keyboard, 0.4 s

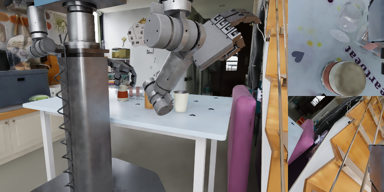R 272 -42 753, 52 35 78, -83 0 55, 162, tips -100 4 163, -213 -171 119, -192 -197 120, -52 -80 41, -35 -102 42. L -154 169 1294, -22 97 7, 33 1 94, 111, tips -107 29 156, -162 146 143, -141 170 144, -47 84 39, -29 104 40. Camera 281, 0 19 98, 100 1 0

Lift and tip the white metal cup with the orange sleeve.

L> a2 f16 s3 x1
